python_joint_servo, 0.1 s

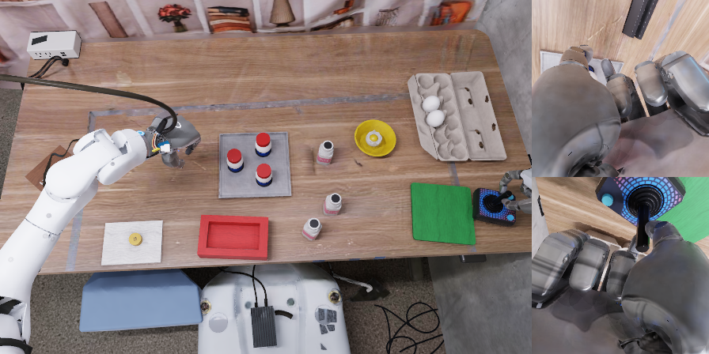R joints -105 -69 39 -74 -10 38 21, 394 -572 108, 3 17 -98, -98 21 1, 12, tips -46 -152 228, -45 -172 228, -19 -137 131, 1 -142 128, 18 -151 119. L joints 29 61 31 -112 33 -18 -43, 527 198 139, 6 27 -96, 91 -41 -5, 16, tips -75 151 219, -76 177 220, -42 139 132, -21 145 131, -2 149 119. Camera 102 24 1036, 37 -2 -93, -6 -100 0
right.servo_j([-1.835, -1.196, 0.676, -1.294, -0.181, 0.661, 0.361])
right.gripper.move(0.012)
right.move_thumb(-0.046, -0.152, 0.228)
right.move_index(-0.045, -0.172, 0.228)
right.move_middle(-0.019, -0.137, 0.131)
right.move_ring(0.001, -0.142, 0.128)
right.move_little(0.018, -0.151, 0.119)
left.servo_j([0.505, 1.073, 0.547, -1.963, 0.582, -0.308, -0.757])
left.gripper.move(0.016)
left.move_thumb(-0.075, 0.151, 0.219)
left.move_index(-0.076, 0.177, 0.220)
left.move_middle(-0.042, 0.139, 0.132)
left.move_ring(-0.021, 0.145, 0.131)
left.move_little(-0.002, 0.149, 0.119)

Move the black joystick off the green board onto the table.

right.servo_j([-1.636, -1.304, 0.436, -0.991, -0.156, 0.838, 0.277])
right.gripper.move(0.000)
right.move_index(-0.044, -0.172, 0.228)
left.servo_j([0.668, 1.253, 0.455, -2.150, 0.705, -0.148, -0.755])
left.gripper.move(0.008)
left.move_thumb(-0.074, 0.155, 0.218)
left.move_index(-0.075, 0.172, 0.219)
